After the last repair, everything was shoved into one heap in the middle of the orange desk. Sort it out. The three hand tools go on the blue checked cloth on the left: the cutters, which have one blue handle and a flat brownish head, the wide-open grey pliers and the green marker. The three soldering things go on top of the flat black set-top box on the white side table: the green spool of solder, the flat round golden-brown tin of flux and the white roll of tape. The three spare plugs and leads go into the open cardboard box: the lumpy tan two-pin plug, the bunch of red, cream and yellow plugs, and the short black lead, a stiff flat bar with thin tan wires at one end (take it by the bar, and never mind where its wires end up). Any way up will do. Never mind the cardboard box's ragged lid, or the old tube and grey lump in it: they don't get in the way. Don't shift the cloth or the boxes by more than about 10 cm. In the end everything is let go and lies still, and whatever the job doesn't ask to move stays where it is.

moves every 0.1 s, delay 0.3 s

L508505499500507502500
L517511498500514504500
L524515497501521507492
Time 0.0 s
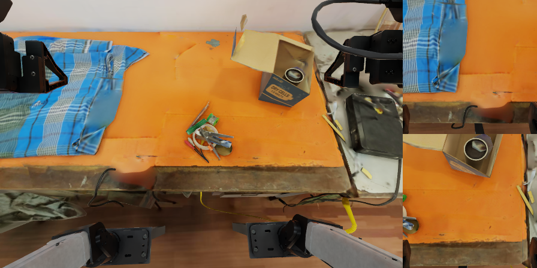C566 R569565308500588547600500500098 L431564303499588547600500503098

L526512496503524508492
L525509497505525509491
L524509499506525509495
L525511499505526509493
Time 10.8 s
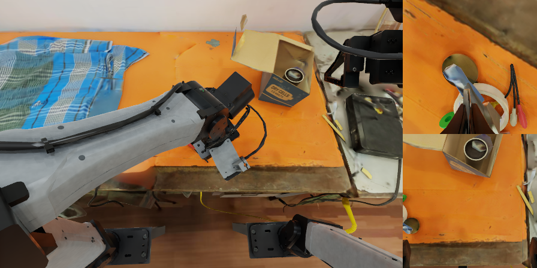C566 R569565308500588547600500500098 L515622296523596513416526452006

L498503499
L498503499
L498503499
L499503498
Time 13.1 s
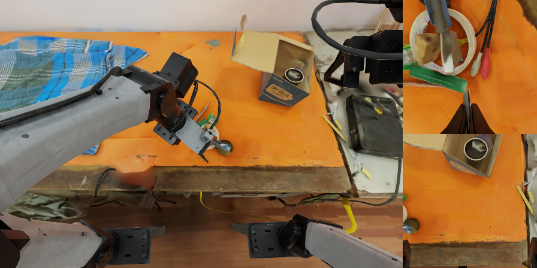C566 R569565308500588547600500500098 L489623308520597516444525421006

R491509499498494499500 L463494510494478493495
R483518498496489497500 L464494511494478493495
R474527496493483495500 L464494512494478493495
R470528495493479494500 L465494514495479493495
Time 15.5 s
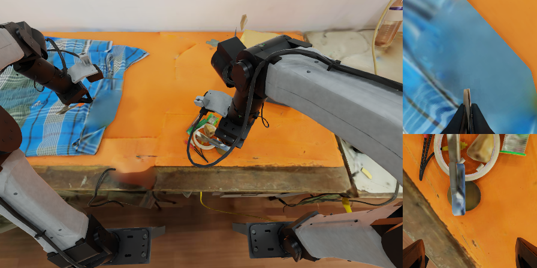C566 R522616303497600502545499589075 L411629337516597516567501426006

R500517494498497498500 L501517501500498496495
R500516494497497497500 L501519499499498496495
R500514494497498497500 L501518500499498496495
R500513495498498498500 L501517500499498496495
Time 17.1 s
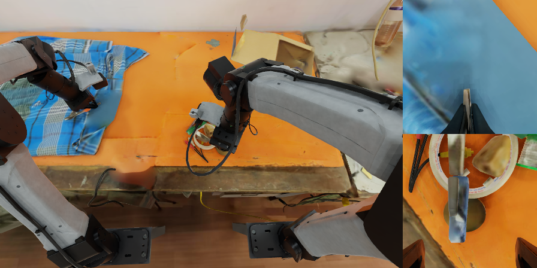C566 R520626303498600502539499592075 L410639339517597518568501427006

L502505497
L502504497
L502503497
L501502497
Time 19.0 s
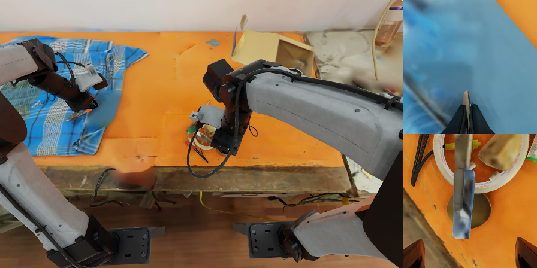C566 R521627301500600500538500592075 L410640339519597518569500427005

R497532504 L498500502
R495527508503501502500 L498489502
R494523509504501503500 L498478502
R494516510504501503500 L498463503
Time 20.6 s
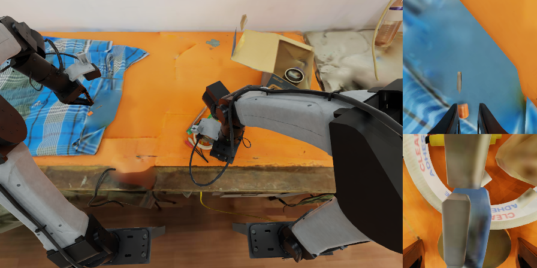C566 R521642300501600499538501592075 L412628335524597508569489429018

R497505504 L493460514511501506500
R497505503 L493464514511501506500
R497505503 L493467513511501506500
R497505503 L493469513511501506500
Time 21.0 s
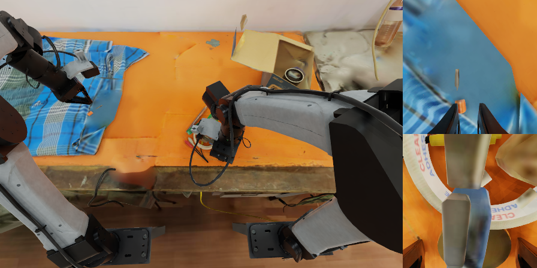C566 R521642300501600499538501592075 L412625335524597507569488429018

R497505503 L493469514512501506500
R497505503 L493469514512501506500
R497505503 L493471513511501506500
R497505503 L494478512509501505500
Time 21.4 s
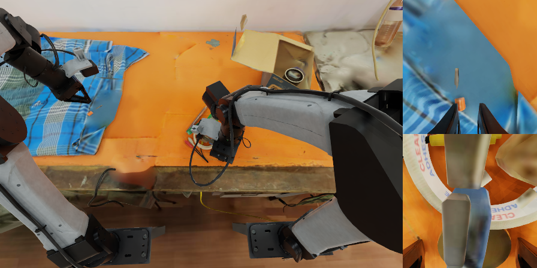C566 R521642300501600499538501592075 L412624335524597507569488429018

R497505503 L496490508505501503500
R497505503 L498501504
R497505503 L500506501
R497505503 L501506500
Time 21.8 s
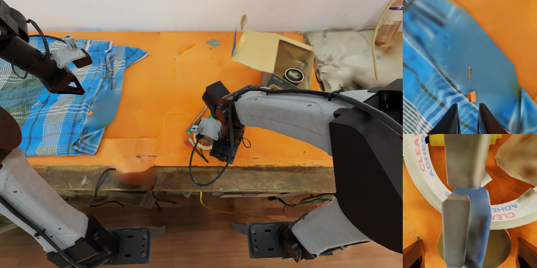C566 R521642300501600499538501592075 L411615338519597517569499428018

R497505503 L501506500
R497505503 L501506499
R497505503 L501506498
R497505503 L501505498
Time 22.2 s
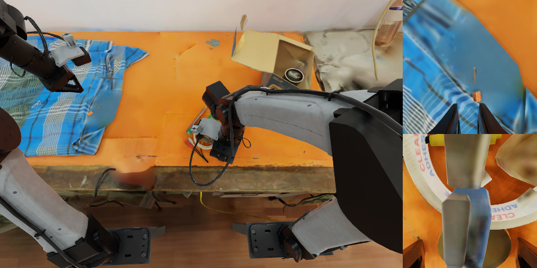C566 R521642300501600499538501592075 L410615339519597518569500428018

R497505503 L501505498
R497505503 L501505498
R497505503 L501505498
R497505503 L501505498
R497505503 L501505498
R497505503 L500504499
R497505503 L500503499
R497505503
R497505503
R497505503
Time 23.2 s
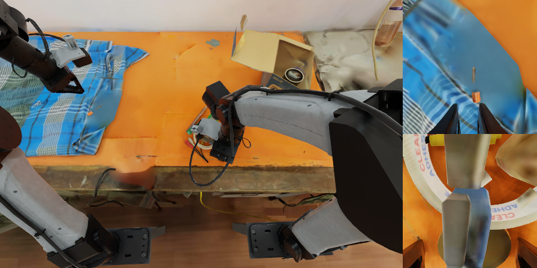C566 R521642300501600499538501592075 L410617339519597516569499428018

R497505503
R497505503501501501460
R497505503501501501460
R498505501500501501460
R499505501500501501460
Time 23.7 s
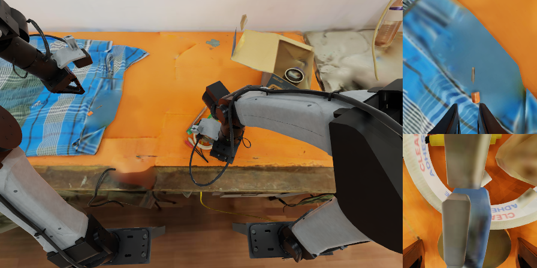C566 R521642301501600500538500592056 L410617338519597516569498427018

R499505500500501501460
R499505500500501501460
R505504497
R512503495
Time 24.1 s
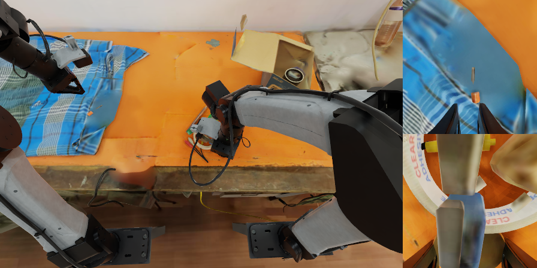C566 R521642301501600500538500592053 L410617338519597516569498427018

R517502492
R522501490
R526500488
R528499487497500498490
R527497486498499497490
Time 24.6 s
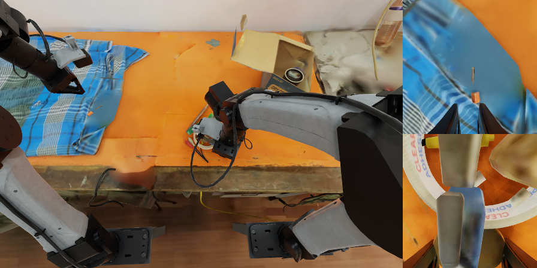C566 R522642301498600502538499592053 L410617338519597516569498427018

R527496486498499497490
R523486488498499498490
R519476491
R511458496
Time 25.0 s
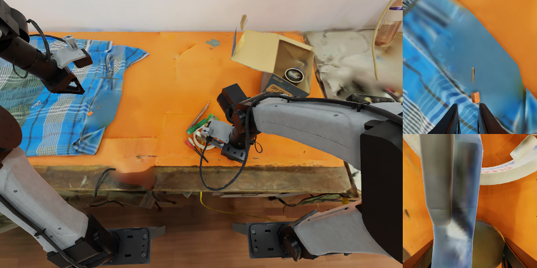C566 R528642298498600501539500592053 L410617338519597516569498427018

R505444500
R502452504
R502468503
R505485497
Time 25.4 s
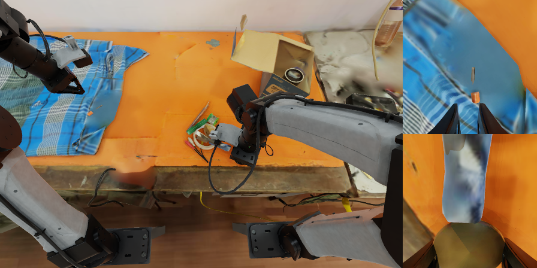C566 R533635295500600498538502592053 L410617338519597516569498427018

R505490498
R503490501
R502490503
R501490505503501501490
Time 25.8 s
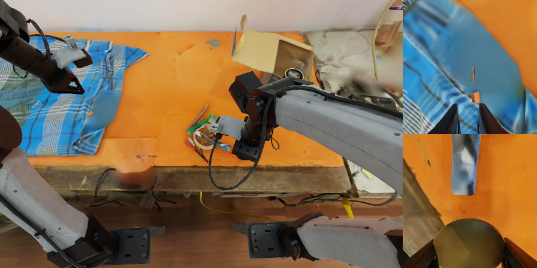C566 R533630295500600498538502593053 L410617338519597516569498427018

R500491506503501501490
R499494505
R499497502
hold
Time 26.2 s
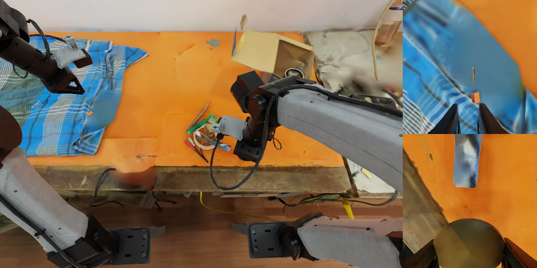C566 R534628295500600499538501592053 L410617338519597516569498427018

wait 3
R511497502500506500490
R522494503500512500490
R533491504500519500490
R537490503500522500490
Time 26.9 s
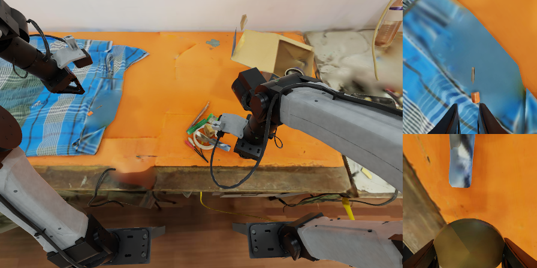C566 R534627296500600500539500592053 L410617338519597516569498427018

R539490502499523500490
R539490502499523500490
R539490503499523500490 L511497498499500501500
R538491503499523500490 L522496496498501501500
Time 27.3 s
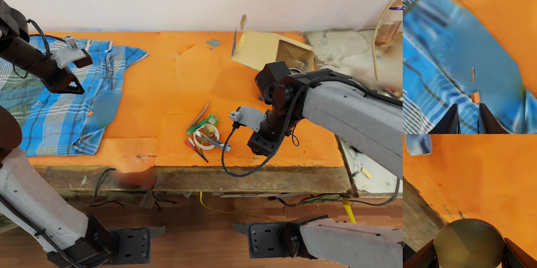C566 R545624298500600501556500583053 L410617338519597516569498427018

R538491502499524500490 L533493493497501502500
R538492502499524500490 L539488494498501503500
R538493503499524500490 L540486493498500503500
R539495503498524500490 L537487492497499503500
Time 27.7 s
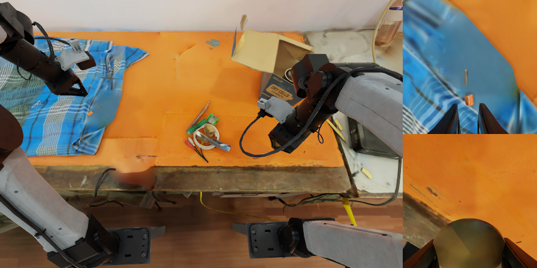C566 R560621299500600501577499564053 L416618337520597512567495426018

R539497503497524500490 L535490491496498503500
R539500503496524501490 L536492490495497503500
R539502503496524501490 L537493488495497503500
R539502503497524501490 L537492488495497504500
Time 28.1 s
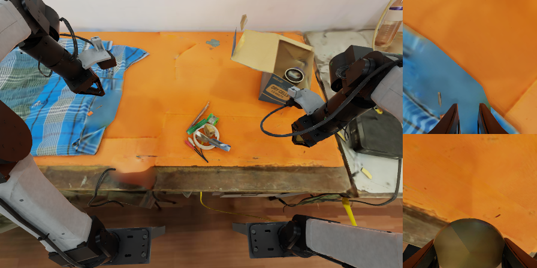C566 R574616301501600503591498542053 L430615335520598510564495423018

R539502504497524501490 L536492488495498504505
R539502504498524502490 L536492489495498504505
R539503504498525502490 L536493488495497504500
R539505504497525502490 L536493489495497504500
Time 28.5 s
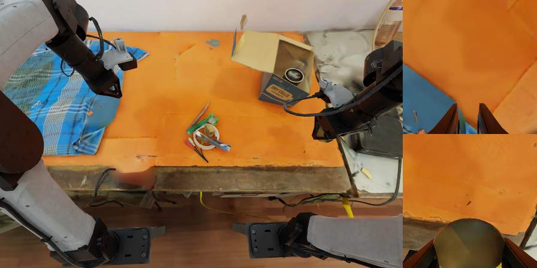C566 R588615302501600502598498517053 L444614333518598504562492422020

R539506504497525502490 L536492489496497504500
R539507505497525502490 L535492490496497503500
R539507504498525502490 L535492492497497503500
R539507504498526503490 L536492494497497503500
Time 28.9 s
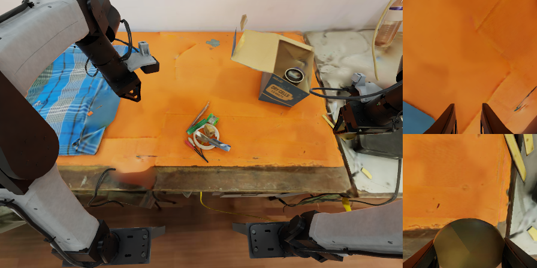C566 R600614304502600502600498495053 L456614330516599499560489421022

R539508504498526503490 L537494494497498504500
R539510504498526503490 L537498494495498504500
R538512504497526503490 L536503494494498504500
R538513504497526504490 L535508493492497505500
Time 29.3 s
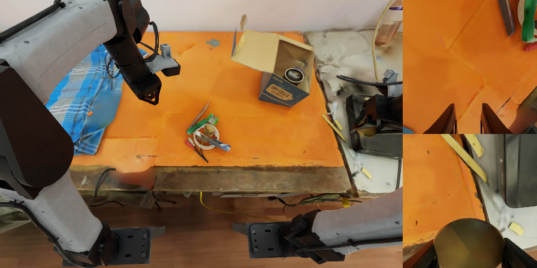C566 R615613306502600502595498470053 L470611326515599496559487420022

R536518504498526504490 L536509492492497505500
R534524502498526504490 L537508492493497505500
R520523500497519504490 L523507494495497504500
R512529501497512504490 L518512494495497504505
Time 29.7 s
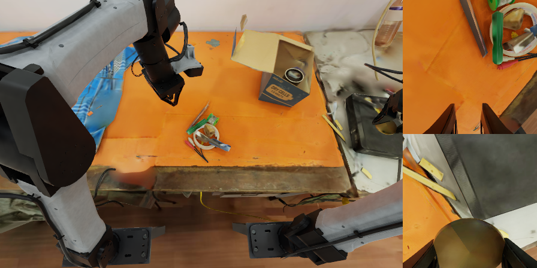C566 R631613308503600502583499444053 L485611324514599491557485419022

R507533502498506503490 L515517494495497504505
R507535503499503502490 L516520497496497503500
R506532503499502502490 L513517499497498503500
R503533501498502503490 L510517500498498502500
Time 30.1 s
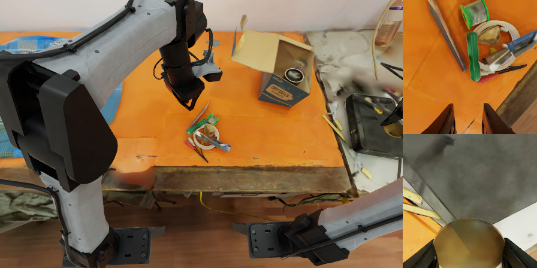C566 R637618307501600501574499433053 L493612321512599488557483419027

R502532501498502503490 L505518502499497501500
R500532499498502503490 L503521503499497501500
R499532499498502503490 L503521502499498501500
R499531499498502503490 L504518503
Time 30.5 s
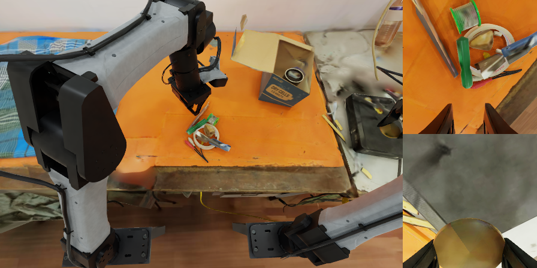C566 R638621308502600501574499433053 L496614320510598486557482420027

R500529500498502502490 L505517502
R499530499498502503490 L505518501
R499529499498502503490 L505517501
R498527498498502503490 L504513502
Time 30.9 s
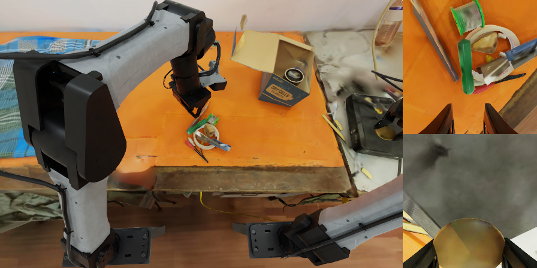C566 R638625308502600501574499433053 L496618320510598485557482420027

R498524498498502503490 L503509503
R498521498498502503490 L503508502
R498520498498502503490 L502508501
R498519498498502503490 L502508501
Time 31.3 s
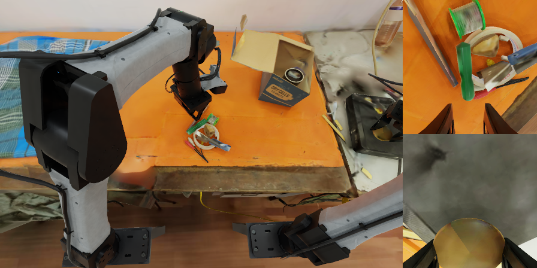C566 R638628309502600501574499432053 L497621320510598486557482420027

R498519498498502503490 L501507500
R497517498498501503490 L500506500
R498512498 L500502500
R499504500
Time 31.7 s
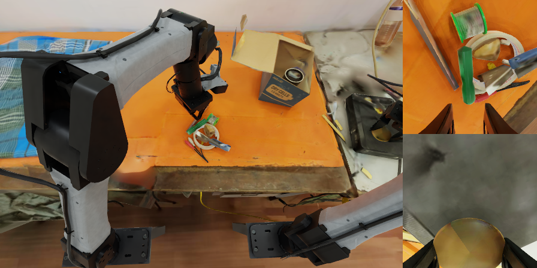C566 R638629309502600501573499432053 L498622320511598486558483421027

hold
hold
R500499501501500500514 L502509500500499501500
R500499501501500500514 L504518500500498501500
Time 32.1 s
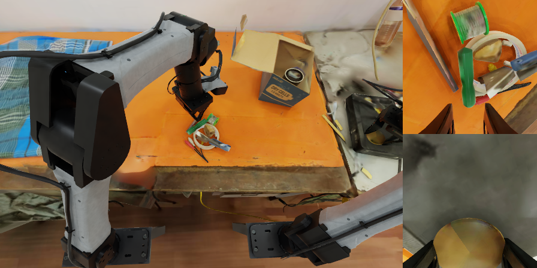C566 R638633308500600499573500431053 L498623320510598485559482421027

R500499501500500500512 L505526499
L504530499
R499488499 L503526501
R499478499 L503522502
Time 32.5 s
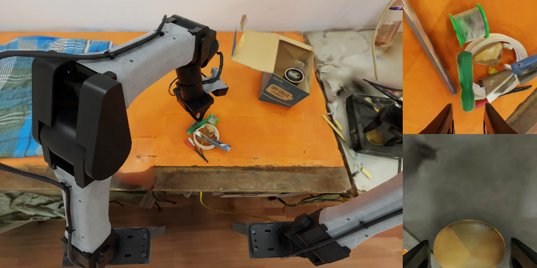C566 R638633308500600500573500431065 L499626319510598485559482422027

R500463500 L503515503
R501455501501500499500 L502512503
R500455499 L502509503
R496468496 L500506502
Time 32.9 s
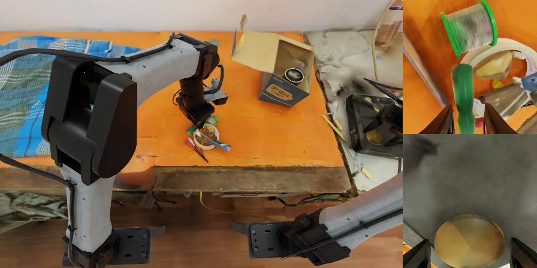C566 R638631308499600499573500431065 L499634318509598484560482422027

R495469496 L500505501
R496469497 L499504500
R499467499501500498500 L499504500
R499470499502500498500 L499504499
